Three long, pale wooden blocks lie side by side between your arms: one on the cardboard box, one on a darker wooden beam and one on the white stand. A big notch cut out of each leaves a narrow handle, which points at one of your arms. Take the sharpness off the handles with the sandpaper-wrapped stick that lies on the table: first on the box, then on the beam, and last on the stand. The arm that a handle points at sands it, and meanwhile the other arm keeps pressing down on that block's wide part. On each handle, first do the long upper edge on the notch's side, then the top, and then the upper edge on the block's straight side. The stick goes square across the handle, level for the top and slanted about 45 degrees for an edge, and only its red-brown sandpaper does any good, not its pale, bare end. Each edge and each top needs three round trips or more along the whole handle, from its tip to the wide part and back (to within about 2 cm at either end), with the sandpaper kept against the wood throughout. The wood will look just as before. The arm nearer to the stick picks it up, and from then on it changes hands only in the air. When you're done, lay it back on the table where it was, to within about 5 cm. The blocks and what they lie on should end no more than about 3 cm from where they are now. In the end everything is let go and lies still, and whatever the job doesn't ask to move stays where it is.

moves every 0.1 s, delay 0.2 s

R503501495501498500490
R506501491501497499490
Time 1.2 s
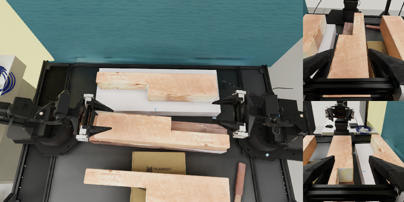C569 R549658299400501510510498600057 L465663292599516501501496400056

R513505480503492498494
R519508469504488497500
R526513458506482496500
R531517452507478495500
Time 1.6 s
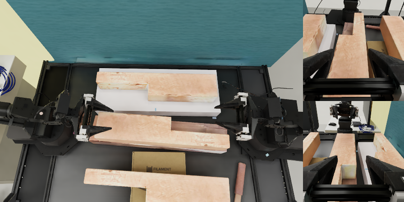C569 R553659293400503502502496600047 L465663292599516501501496400056

R535525446510472492500
R538531442512468490500
R540540440514464485500
R541545440516462480500
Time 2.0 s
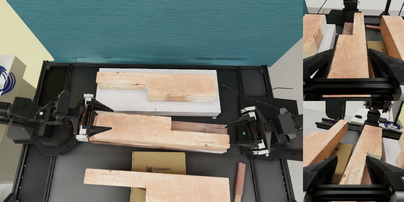C569 R565667275405512472471485594047 L465663292599516501501496400056

R541552442522462473500
R540556445527461467500
R537552450529464465500
R532548455529470464500
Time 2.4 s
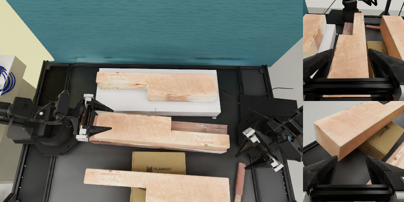C569 R580686255436550442425479563047 L465663292599516501501496400056

R527542460525475470500
R521538465521479477500
R510527476512488487500
R503518483505494494500
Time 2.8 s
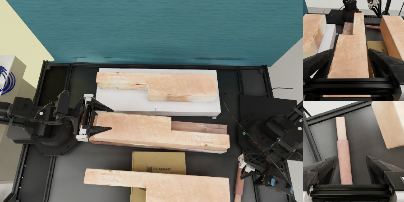C569 R590703242481586452405496531047 L465663292599516501501496400056

R499509487
R497505489
R498500492
R498497495
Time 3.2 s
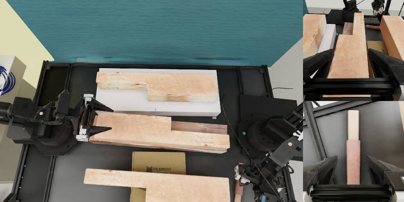C569 R590710238488589457404500526047 L465663292599516501501496400056

R499496496
R500496496
R499496496
R500497497
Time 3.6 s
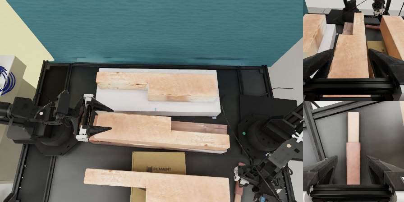C569 R590710238488589456403500526047 L465663292599516501501496400056

R499496497
R499496497
R500497498
hold
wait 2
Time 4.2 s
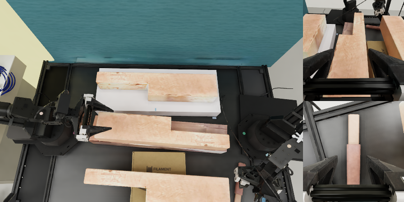C569 R590709237488589455403500526047 L465663292599516501501496400056

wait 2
R499504498
R498508496
R497516492500501499500
R496522489
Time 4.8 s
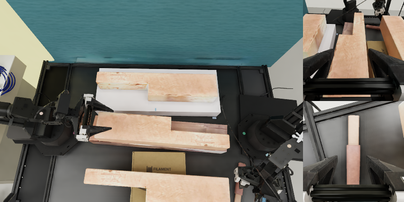C569 R590710236488588455403500526047 L465663292599516501501496400056

R495526488
R495527488
R497524490
R497520492
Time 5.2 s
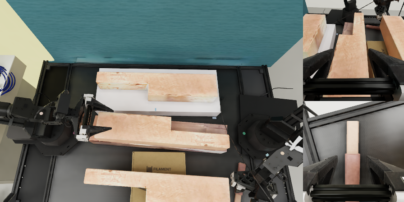C569 R588717231488588455403500526047 L465663292599516501501496400056

R498514494
R499512496
R499509496
R500508497
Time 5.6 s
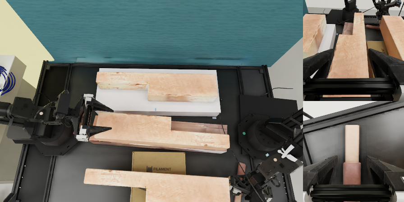C569 R587723229488588455403500526047 L465663292599516501501496400056

R500506498
R500505500
R500503500
R501502501
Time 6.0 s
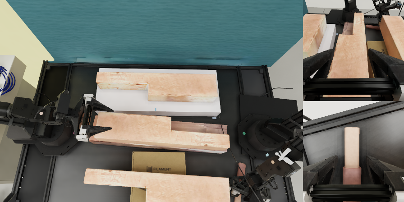C569 R587725228488588455404501526047 L465663292599516501501496400056

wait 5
R501502501
R501501501
hold
hold
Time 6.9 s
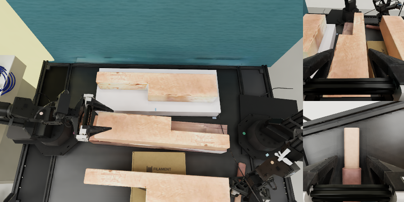C569 R587725228488588455404501527047 L465663292599516501501496400056

R501500500500500501460
R501500501500500501460
R500500501500500500468
R500501502500500500479
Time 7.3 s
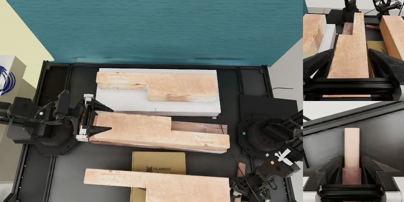C569 R587725228488588455403500526023 L465663292599516501501496400056

R500501501500501500479
R500500501500501500479
hold
hold
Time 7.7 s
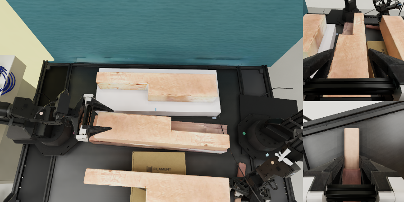C569 R587725228488588455403500526023 L465663292599516501501496400056

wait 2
R500494500
R500489500499500499490
R500476499497500498490
R498466498496500498490
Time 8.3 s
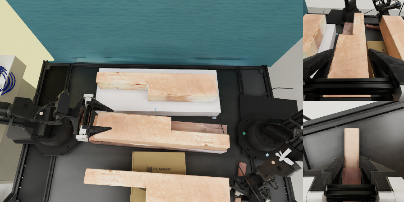C569 R588724228489589455404501526023 L465663292599516501501496400056

R491449496495500503490 L503499498502501502500
R488437495494499507490 L506496495505502504500
R474415494492499517490 L514488490511505507500
R462398494491499525490 L520481484515509510500
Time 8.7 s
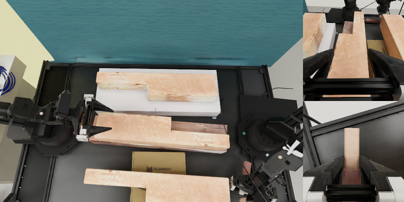C569 R587710228488586451404502527023 L466663292598519500501497400056

R447389494492501532490 L526478478520514514492
R439388494493502536490 L530477474522518516492
R429399495497503536490 L534477470521525517495
R424410494500504535490 L537477467520530518500
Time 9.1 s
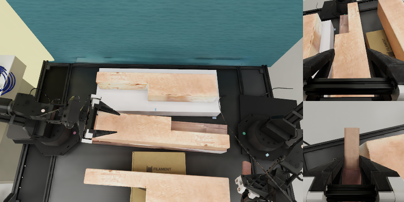C569 R572676226461573444408472527023 L474659286593537492484520403050

R419436494507504531490 L539479466516537515500
R418456494512503528490 L539483467513542512500
R420484494518501522490 L538487468507548506500
R422503495521500518490 L538490467501552501500
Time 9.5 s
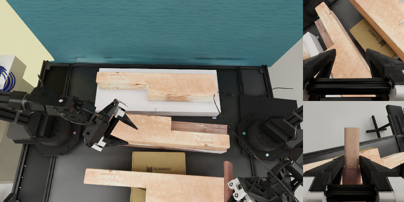C569 R546654225435557450425439526023 L487655273572561466438535430049

R429521495521499513490 L536493469494552494500
R434529495520498510490 L533495470489553489500
R446529496517498507490 L528496473484548485500
R456527496514498505490 L524494477482542482500
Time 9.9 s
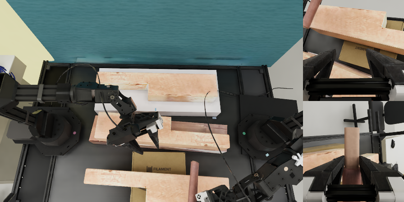C569 R522663223427558464436424506023 L501657262537559428409538483049

R472513496508498504490 L517493484483532483500
R483502497504498504490 L512490487485524485500
R490492498500499504490 L506487493491513490500
R493489498499500503490 L502484498495506494500
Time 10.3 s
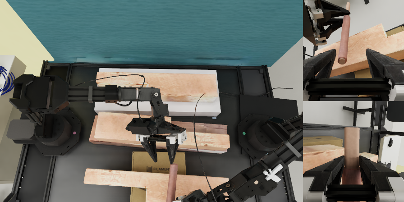C569 R512673222427561471437422494023 L508660256509539408416553514049

R494488498 L499483500497502496500
R495489498 L497483499498501496500
R495489498498500503490 L498483500498501496500
R496489498 L498483500498501496500
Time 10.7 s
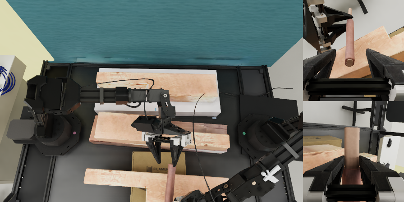C569 R511673222426561471438422493023 L509661255506536407418555516049

R496491499 L497486501499500497500
R497493499 L497490501
R498496500 L498492501
L499495501
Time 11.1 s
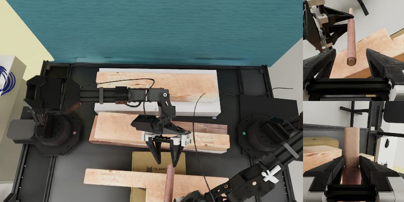C569 R510671222425559470440421494023 L509658255506535407419557516049

hold
hold
hold
hold
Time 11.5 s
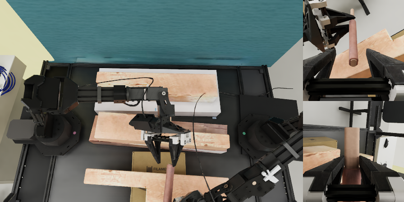C569 R510671222425559470440420494023 L509656255507535407420558516049

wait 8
L500503498499500499500
L501505497
L503510494499500498500
L505514489499499498500
L506519486499499498500
L506521482
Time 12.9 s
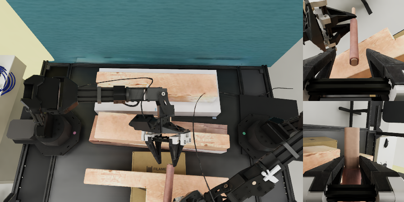C569 R510671222425559470440420494023 L510658255510534406421560514049

L506520483
L505519485
L504515489
L502512491
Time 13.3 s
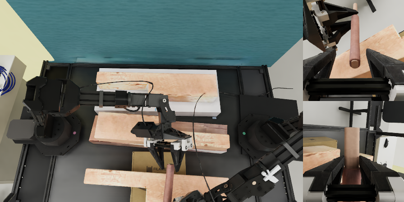C569 R510671222425559470440420495023 L512662251511533406423562513049

L501509494
L500507495
L500508495
L500507496
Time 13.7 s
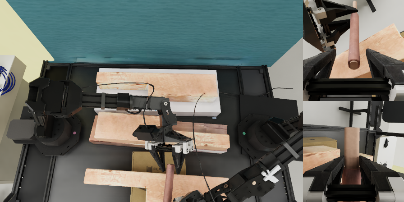C569 R510671222425559470440420495023 L513664250511533406422562512049

L500507495
L500505496
L500502497
hold
hold
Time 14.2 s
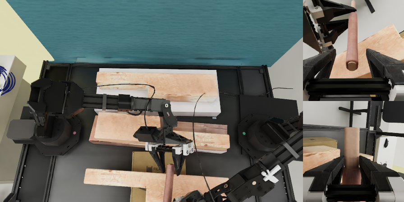C569 R510671222425559470440420495023 L513665249510533406422561513049

hold
hold
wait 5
L500501500500500500460
L500500500500500500460
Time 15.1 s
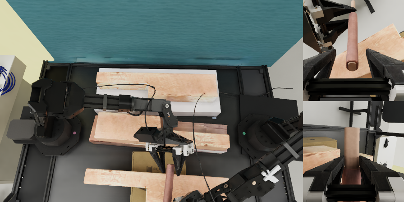C569 R510671222425559470440420494023 L513665249510533406422561513049

L500501500500500500465
L500501500500500500483
L500501500500500500483
L500501500500500500483
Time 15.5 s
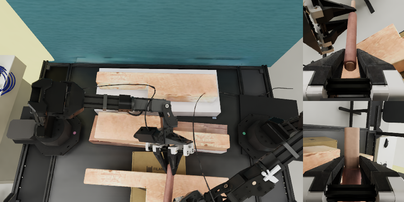C569 R510671222425559470440420494023 L513665249510533406422561513018

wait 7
R501499500500500500521
R501499499500500500521
R501500500501500500517
R501499499
R504497499
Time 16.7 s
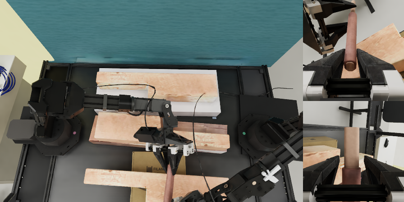C569 R510671222425559471440420494042 L513665249510533406422561513018

R506495498
R514489496 L497499500501500502490
R521486493499500499500 L495499500502500503490
R526488496495505496500 L480497496509499511490
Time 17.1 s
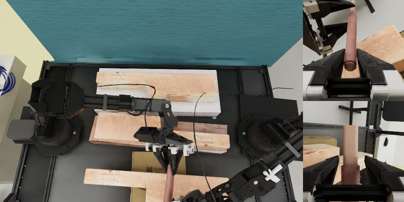C569 R511669223424559471440420495042 L513665249510533406422561513017

R528493498492509492500 L466494493516498518490
R523504505487517487500 L448487490525495523490
R518513509482523483500 L437486488532493525490
R513521514478531480460 L431487488535489522490
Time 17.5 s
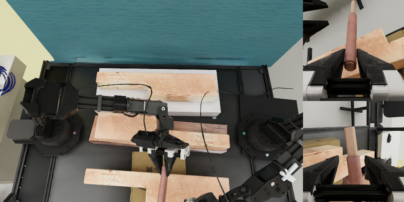C569 R519663222426561473435425511042 L504665247504549413410539518017

R512525516476536479460 L430488489537486519490
R512527517476540478473 L437493492534485512490
R511527517476542478493 L443497495530486507490
R510528518478543480500 L461504498521490502490
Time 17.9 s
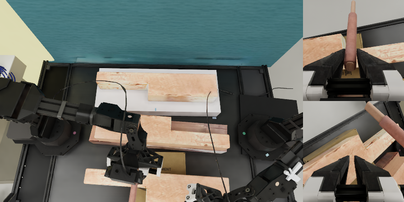C569 R523669227432572483436454562000 L480661240497581442401505512017

R508528517480543481500 L476508501513493500490
R506524517484540484500 L491510504507496499490
R505523515487537486500 L498509504504498499490
R504518511492528489500 L501506503
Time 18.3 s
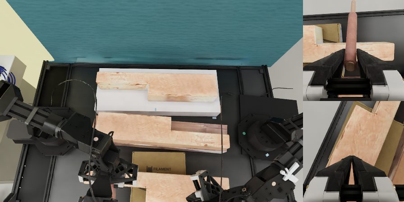C569 R527676233444583494474489596000 L469663239499591458400500503017

R502516509495520492500 L501504502
R500512505499510495500 L501502502
R498509503501504497500 L501502502
R499508501 L501501502
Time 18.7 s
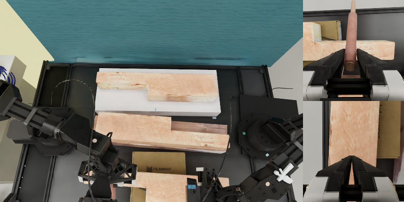C569 R529679236452587501502501600000 L469664239499591459400501503017

R499507501 L501501502
R498507501 L501501502
R498507501
R498505502
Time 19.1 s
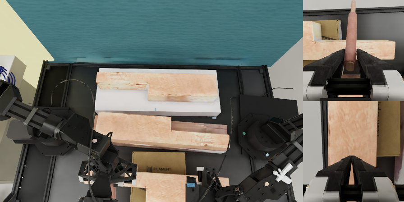C569 R529680236452588501503500600000 L469664240500591459400501503017

R499501501
hold
hold
hold
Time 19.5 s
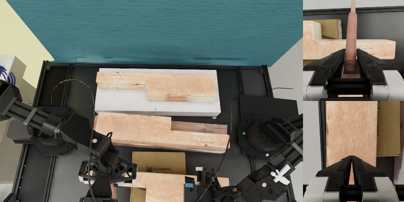C569 R528681237453588502503499600000 L469664240500592460400501503017

hold
R500504499 L495501501
R500507499 L491503502
R500513499 L483505505
R502520500500501499500 L476507506
R503524500 L470509506501500501490
R503525501 L468510507
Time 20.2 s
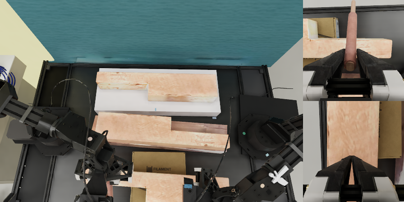C569 R527683236452588502503500600000 L464666242500592460400501502017

R503521501 L468511507
R503519501 L470512507
R504518501 L475510507501501499490
R503516501 L479510507502501500490
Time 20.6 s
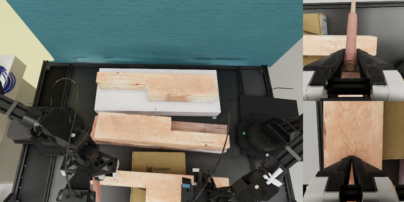C569 R527689236453588502504500600000 L453668244500592460400501502017

R504514502 L484509506504501500490
R505514502 L487510505505501501490
R506514502 L489509505506501501490
R506514502501501497500 L490509506506501501490
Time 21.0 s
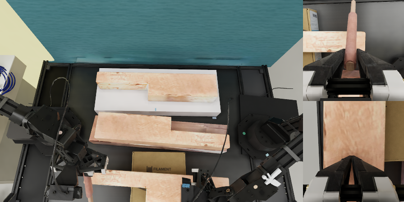C569 R527690235451587501503501600000 L446671247501593463400502502017

R505514503502501497500 L492508505505501501490
R506515503502501497500 L494506503503500501490
R506514503502500497500 L496505501
R506514503501500497500 L499505501
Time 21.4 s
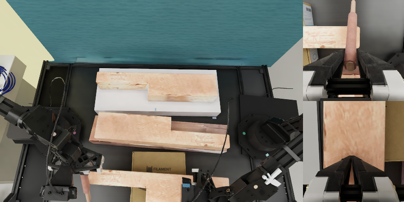C569 R527690235451587501504501600000 L443672248502595468400502502017

R506514502501500497500 L500505500
R506513502501500497500 L500505500
R506514502502500497500 L500505500
R505514503501501497500 L500506500
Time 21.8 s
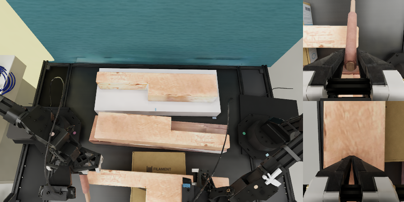C569 R527690235450587501503501600000 L443672249502595468400503502017

R506514502501501497500 L500505500
R506514502501501497500 L500504500
R506514502501500497500 L501502501
R506514502502500497500 L500502501
